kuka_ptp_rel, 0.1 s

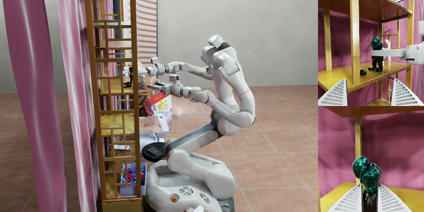R joints -112 -39 35 -148 55 -23 -3, 526 -266 699, 96 27 -5, 27 -96 1, 26. L joints 98 32 25 -156 -14 26 0, 393 -99 657, 72 -70 0, -70 -72 0, 81. Camera 539 1724 1172, -10 -93 -34, -99 10 0

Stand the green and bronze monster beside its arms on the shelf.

R: PTP_REL {A1 1.57, A2 -0.13, A3 -1.54, A4 0.82, A5 -0.55, A6 -0.27, A7 -0.14}
R: GRIP(0.0)
L: GRIP(82.0)
